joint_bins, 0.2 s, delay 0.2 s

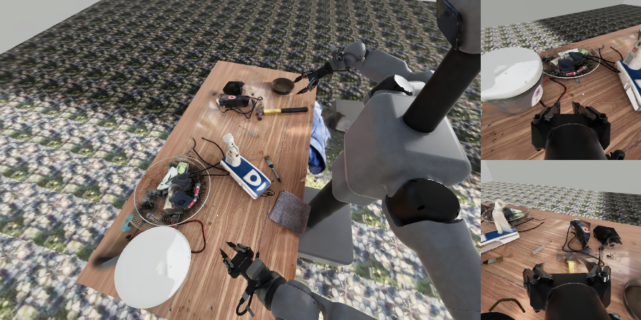R joints -132 53 110 121 49 -33 -52, 293 -462 208, 76 28 -59, 35 -94 1, 88. L joints 153 -16 -108 -117 -71 25 18, 444 377 146, 69 -34 -64, -47 -88 -3, 25. Camera 369 441 824, 13 -52 -84, -97 -25 0

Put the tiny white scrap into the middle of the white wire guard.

128 128 128 128 128 128 128 255 144 157 127 134 118 123 103 70
